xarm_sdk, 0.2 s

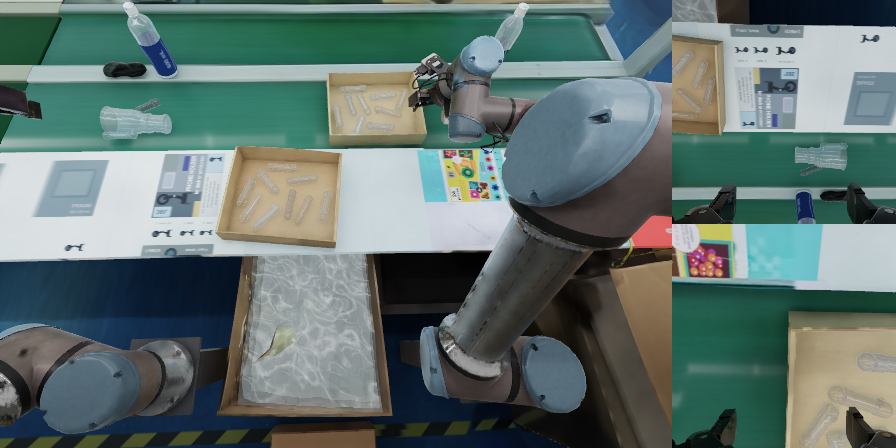R 713 -324 84, 43 1 -90, -2 100 0, 88. L 383 447 439, 49 2 -87, -1 100 2, 88. Camera 69 -8 777, 36 -3 -93, -3 -100 2
right.set_servo_cartesian([713.2, -324.4, 84.1, 179.8, 25.5, -178.9])
right.set_gripper_position(850)
left.set_servo_cartesian([383.2, 447.0, 438.9, 178.9, 29.5, 179.8])
left.set_gripper_position(850)

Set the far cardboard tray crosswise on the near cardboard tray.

left.set_servo_cartesian([459.8, 406.0, 452.5, 179.4, 29.0, 180.1])
